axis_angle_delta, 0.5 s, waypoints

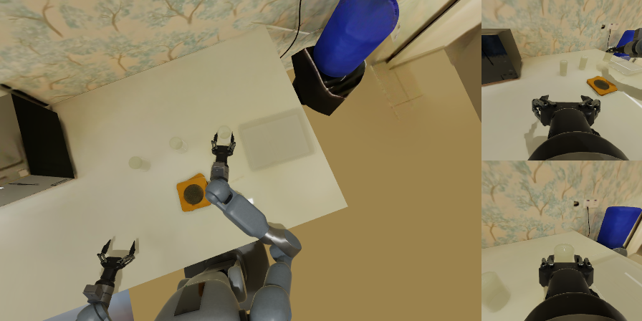R 650 -208 151, 87 -28 -41, -31 -95 0, 62. L 294 326 157, 77 -23 -59, -28 -96 2, 103. Camera 371 -217 1273, 12 -3 -99, -24 -97 0

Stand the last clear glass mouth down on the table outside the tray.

right position: 0.1 2.7 -6.1; rotation: -0.11 0.14 0.98 0.5; gripper: 2.0
